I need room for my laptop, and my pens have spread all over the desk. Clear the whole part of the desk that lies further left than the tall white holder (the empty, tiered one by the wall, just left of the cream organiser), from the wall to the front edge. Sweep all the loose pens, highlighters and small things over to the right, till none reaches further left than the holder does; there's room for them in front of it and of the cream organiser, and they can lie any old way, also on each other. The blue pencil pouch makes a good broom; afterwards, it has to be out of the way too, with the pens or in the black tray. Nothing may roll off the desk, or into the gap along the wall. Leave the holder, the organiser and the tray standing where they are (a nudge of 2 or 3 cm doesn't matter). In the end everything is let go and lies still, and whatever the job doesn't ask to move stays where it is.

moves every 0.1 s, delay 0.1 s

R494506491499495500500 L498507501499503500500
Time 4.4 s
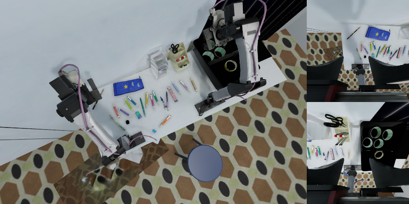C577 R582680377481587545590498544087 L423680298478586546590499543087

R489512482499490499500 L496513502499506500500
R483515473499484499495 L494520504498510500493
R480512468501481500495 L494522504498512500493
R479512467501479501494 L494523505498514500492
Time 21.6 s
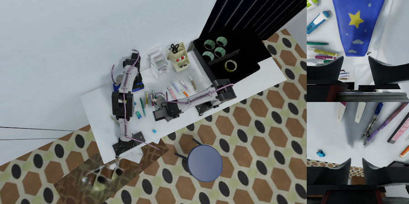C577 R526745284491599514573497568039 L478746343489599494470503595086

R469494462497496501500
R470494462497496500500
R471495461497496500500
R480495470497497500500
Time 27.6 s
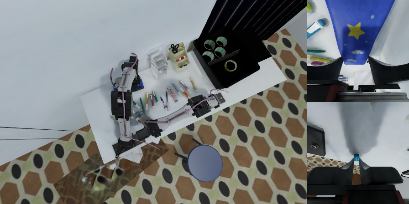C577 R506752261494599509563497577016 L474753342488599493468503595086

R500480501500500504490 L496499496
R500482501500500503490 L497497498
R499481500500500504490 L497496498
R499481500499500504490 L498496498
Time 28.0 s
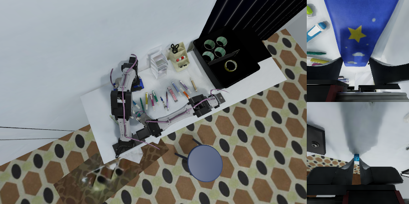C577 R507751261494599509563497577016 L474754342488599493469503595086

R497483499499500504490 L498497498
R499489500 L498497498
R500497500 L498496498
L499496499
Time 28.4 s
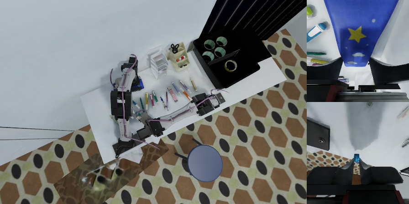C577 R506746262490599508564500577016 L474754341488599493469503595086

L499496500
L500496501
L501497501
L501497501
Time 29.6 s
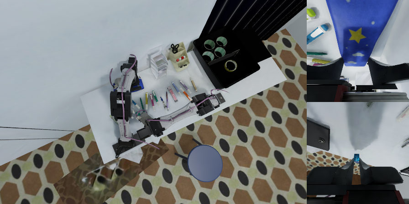C577 R506746262490599508564500577016 L473753341488599494469502595077

L500500500500500500460
R510501505 L500491500
R522500511500499500490 L501482501
R535500517500498500490 L497472496501503500490
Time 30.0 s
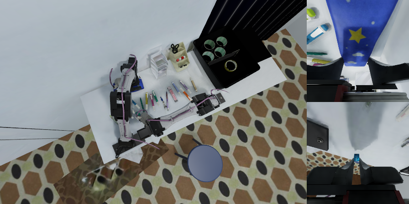C577 R508747263492599509563499577016 L473753340488599493469503595077

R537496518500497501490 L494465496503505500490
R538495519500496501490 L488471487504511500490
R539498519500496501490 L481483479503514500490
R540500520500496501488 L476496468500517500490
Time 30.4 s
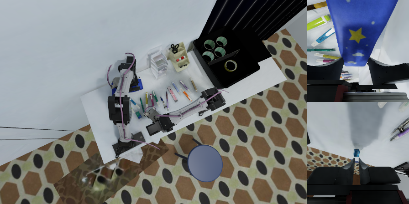C577 R520746268491599509562499578006 L471743337488599496474500597077

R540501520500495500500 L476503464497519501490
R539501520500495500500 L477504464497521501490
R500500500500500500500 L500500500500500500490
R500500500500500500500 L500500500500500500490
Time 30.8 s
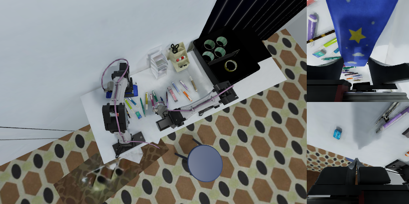C577 R532745274490599508559499581000 L464743327488599498489500599077

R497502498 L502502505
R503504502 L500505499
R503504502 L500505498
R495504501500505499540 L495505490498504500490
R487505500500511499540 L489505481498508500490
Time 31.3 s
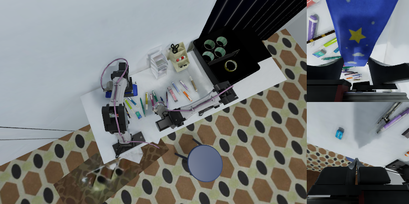C577 R531744273490599508559500581006 L464742327488599499488499599077

R474505499500518500529 L484504472498514500490
R464505498500524500500 L479501468499517500490
R461506499501527499500 L478501465499520500490
R460506498501528499500 L479502464498522499490
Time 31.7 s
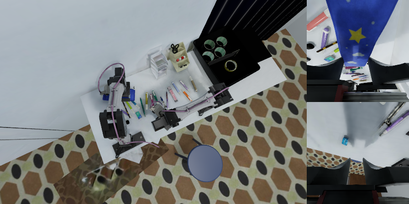C577 R524744272491599509571500571041 L459742318488599501499499600077

R465513500501525500500 L479503464497523499490
R470519501501522501500 L480503464497524499490
R481525504501516500500 L481503464498524499490
R487527504500510500500 L481503464498524498490
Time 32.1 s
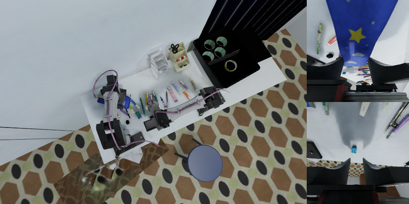C577 R515747272494599512584499554041 L452742306487599502518500598077

R491526504500506500500 L481502465498524498490
R497528506501504498500 L482503465498525498490
R503525507502503496500 L482503465498525498490
R506522507502503496500 L482503465498525498490
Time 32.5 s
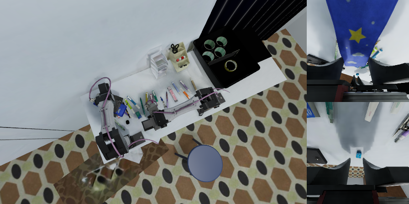C577 R511751272492599511587502550041 L444742294488599504537501593077

R505517506501503496500 L481503466498526498490
R504515506501503497500 L482503466499526498490
R504515506501502497500 L482503466499526498490
R504515505501502497500 L482503466499526498490
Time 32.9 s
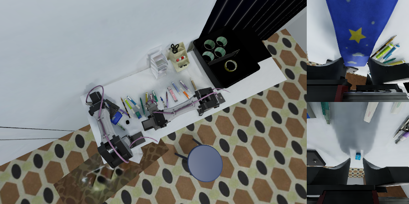C577 R511752272492599511587501549041 L437742282489599505555502583077

R505513505501502497460 L482504467499527497490
R503508503501502498460 L482504466499527497490
R503507502501501498479 L483504466499527497490
R503507502501501498485 L483503466499527497490
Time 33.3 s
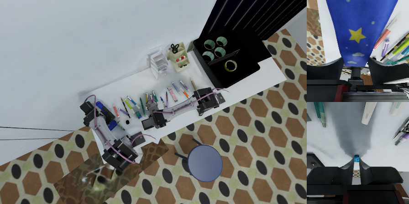C577 R511754273494599511588500548016 L429742270489599507570503571077

R503507502501500498485 L484506468499527496490
R503507501501500498485 L486508472499525496490
R503506501 L493508482500520496490
R503506502 L495512488500516495490
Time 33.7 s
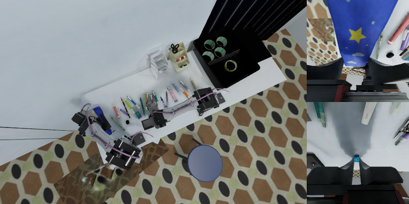C577 R511754273494599511588500548016 L423743259490599507583504556077

R503506501 L495516492501512495490
R503506501 L495518494501509495490
R503505501 L498519497501507495490
R503503501 L500517499501505495490
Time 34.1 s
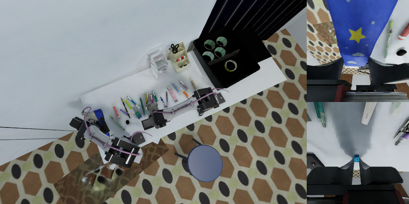C577 R511754273494599511588500548016 L420746255491599507588505547077

R503502501 L501516500501504495490
R503501501 L501515501501503495490
R503501500 L501514501502502495490
R502498500 L503511502502501494490
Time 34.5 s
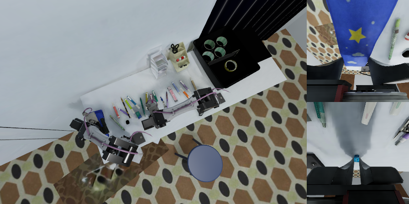C577 R511754273494599511588500548016 L418749255491599507590505544077

R502495499 L504509502502501494490
R502495499 L505508503502501495490
R501495499 L504507503502500495490
R500495499 L504507503502500495490
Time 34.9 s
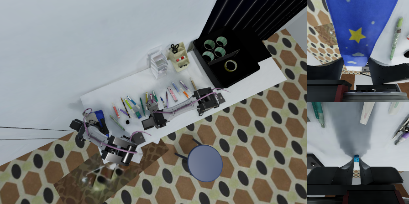C577 R512754273494599512588500547016 L418750254492599507590504544077

R500495499 L504506504502500495490
R500495499 L503505503501500497490
R500495499 L502503503
R498495498 L501501502
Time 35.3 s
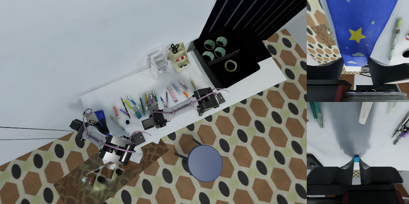C577 R512754274495599512588498547016 L419751255495600508590501544077

R497495497 L502501501
R496495497
R496495498
R496495498
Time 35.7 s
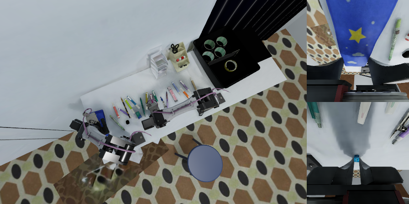C577 R513754274496599513588497547016 L419751255495600509590500544077

R497496498
R498497499
R499498499
R499498499
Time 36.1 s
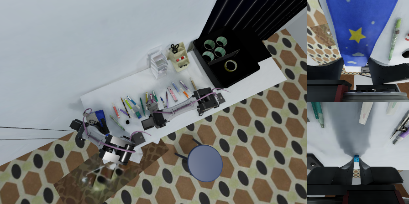C577 R512753274496599512588498547016 L419751255495600509590500544077

R499498499
R499498500
R499498500
R499498500
R499498499
R499498499
R499498500
R499498500
hold
R508494503
R516489506499500502490
R529489511499498501490 L503502502501501500490
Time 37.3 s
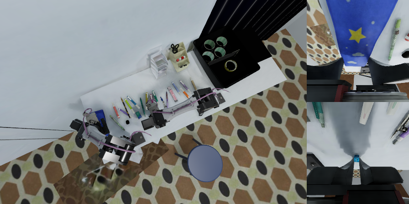C577 R512753274495599512588498547016 L419751255495600509590500544077

R540492514500496500490 L506504506
R545500515500494499490 L515504511502502500490
R547504516501494498490 L523503514502502499490
R548506516501493498490 L528500515502502500490
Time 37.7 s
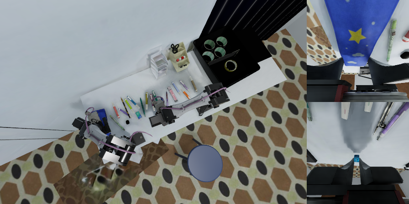C577 R523749278492599511586501551016 L422753257496600509591500542077

R547505516501493498490 L529499516502501500490
R547505516501492498490 L530498517501500500490
R547506515501492498490 L530498516501499500490
R548507515501492498490 L531498515
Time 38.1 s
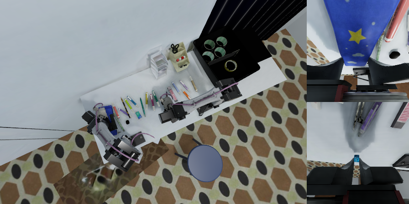C577 R536748282491599511583501556016 L431753263496599510594500535077

R548507515501492498490 L531497515501497500490
R548508514501492498490 L531497515501497500490
R548508514501492498490 L530498514501496500490
R545511514501492497490 L530498513500496501490
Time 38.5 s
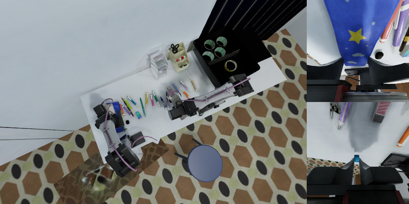C577 R549748287489599510579502562016 L442753269497599511595499531077

R543514514501493497490 L530498513500495501490
R538518513501495496490 L530498513500495501490
R534520511501497495490 L529498513500494501490
R524517507501498495490 L529498514500494500490
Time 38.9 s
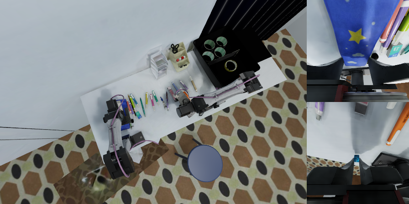C577 R560750290488599509575503566016 L453753273497599511596499528077

R516513504501499496490 L528497515500495500490
R511510502500499497490 L530496519502495500490
R510509502500499497490 L532496521502496499490
R511509503501499497525 L531496523502495499490
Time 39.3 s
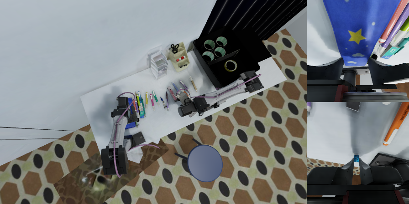C577 R562751291489599510575502567016 L463753276496600508596502527077

R511509502501500497525 L531496523503495499490
R508507502500500497520 L532496523503496499490
R504503500 L533495523503496499490
R503491499 L534496524503496499490
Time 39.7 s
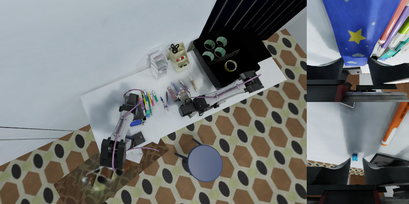C577 R564753292490599510574500567040 L473753281496600508596502526077

R504480497 L534495525503497499490
R502467497 L533495525503497499490
R494457494498501504500 L532496524503497499490
R493455502499502506500 L522496519503497499490
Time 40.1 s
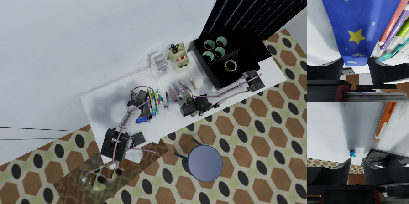C577 R568748293494599512574496568040 L483753286496600508597502526077

R495457510500503506500 L512496515503497499490
R496463518501503506500 L506496511503497499490
R494470522502503506500 L505496511503498499490
R495476522503502505500 L504496510503499499490
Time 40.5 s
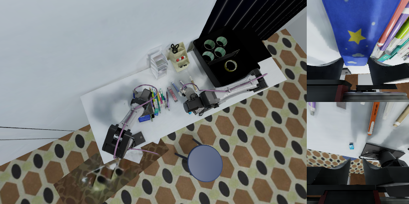C577 R569737296491599511576499565040 L486753287496600508596502527077

R495482515502500504500 L504496510503499499490
R495484513502500503500 L503496510503499500490
R496484513502500503500 L503496508
R496484513502500503500 L501497505
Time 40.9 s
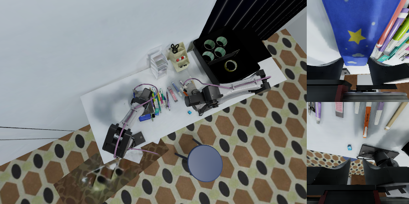C577 R569733301490599513577500564040 L487753289496600509596501529077

R496484512502500504500 L500499502
R496485511502500503500
R496486511503500503500
R496486511503501503500
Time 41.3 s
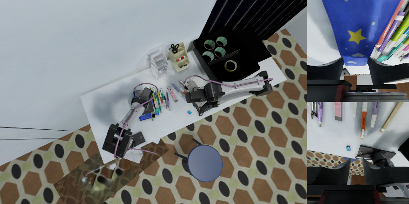C577 R570731304489598513577500564040 L487752290496599510596501529077

R496486511502501503500
R496487509502501503500
R496489506
R496490504
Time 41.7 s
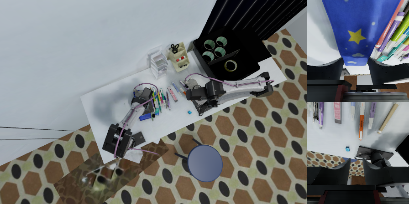C577 R570730306488598514577500564040 L487752290496599510596501529077

R495490504
R495490504
R495491504
R496494503
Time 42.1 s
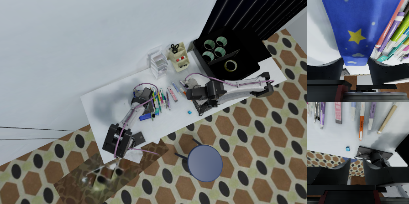C577 R569729306487598515577501564040 L487752290496599510596501529077

R499497502
R500498501
hold
hold
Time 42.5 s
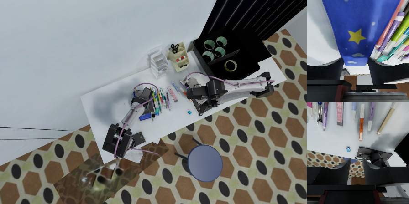C577 R569727307486598516577501563040 L487752290496599510596501529077

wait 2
R502493510501501500500 L509499502
R504487520502502501500 L518499505500498500490
R504481528503501502500 L529500508500496499490
R505478531503499503500 L535502507499494499490
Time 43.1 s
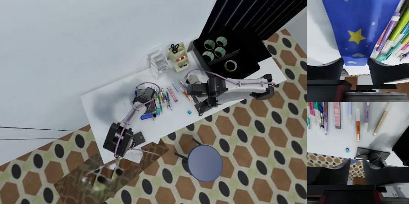C577 R569725311487598518581500559040 L491752292496599512596501527077

R506477533504497503500 L538503507498492500490
R507477532504496503500 L539503507498491500490
R507477531503495502500 L537503507497491500490
R507477529502495502500 L535505506497491501490
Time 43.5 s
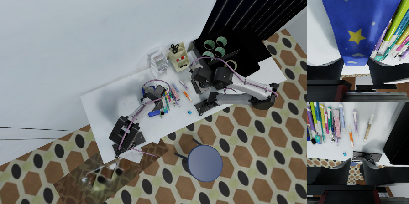C577 R572716324485596524585500553040 L504751297497599513595499530077

R506478529502494503500 L535506506497491501490
R505479528502494503500 L535507506497491501490
R503479528501494502500 L534507506497491501490
R502479529501494503500 L534508507497492502490
